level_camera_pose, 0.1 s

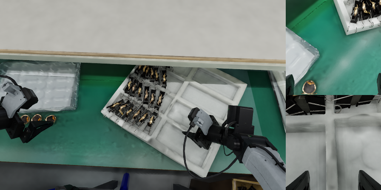R 174 632 145, -59 71 37, 55 2 84, 55. L -315 499 160, 49 77 41, 67 -2 -74, 98. Camera 708, 0 92 40, 100 0 0
R543658286441571537555502584055 L421625290549577541567498426098

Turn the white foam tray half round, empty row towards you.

R544658286441571537555502584054 L421624290548577542567499426098
